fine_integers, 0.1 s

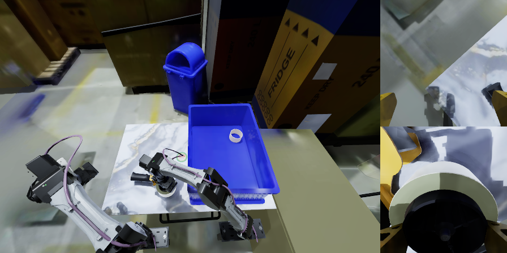R 222 137 81, -4 1 -100, -61 -79 2, 70. L 190 456 285, 35 38 -86, 74 -68 0, 94. Camera -47 16 889, 62 -4 -78, -7 -100 -1
22234,13653,8065,29681,-10169,-588,6981,19046,45618,28458,-25986,-11412,-7188,9440

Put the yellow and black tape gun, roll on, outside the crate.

22629,13518,6681,29493,-10255,-52,2902,19055,45612,28469,-25978,-11417,-7191,9440
